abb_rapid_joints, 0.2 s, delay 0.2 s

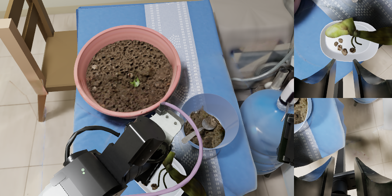R joints -21 58 63 -67 -3 -5, 194 -320 207, 47 -13 -87, -27 -96 0, 31. L joints -52 76 67 -44 -3 -6, 206 -6 194, 42 -45 -79, -72 -70 2, 26. Camera 53 -2 824, 44 -2 -90, -8 -100 -2
T_ROB_R: MoveAbsJ [-21.5,57.9,63.4,-66.6,-2.9,-5.0], vmax, fine, tool0;
T_ROB_R: g_MoveTo 30.9;
T_ROB_L: MoveAbsJ [-52.1,75.9,67.2,-43.6,-3.1,-5.8], vmax, fine, tool0;
T_ROB_L: g_MoveTo 26.2;

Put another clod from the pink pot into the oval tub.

T_ROB_R: g_MoveTo 30.6;
T_ROB_L: MoveAbsJ [-53.4,78.0,72.6,-51.5,0.0,-0.1], vmax, fine, tool0;
T_ROB_L: g_MoveTo 25.9;
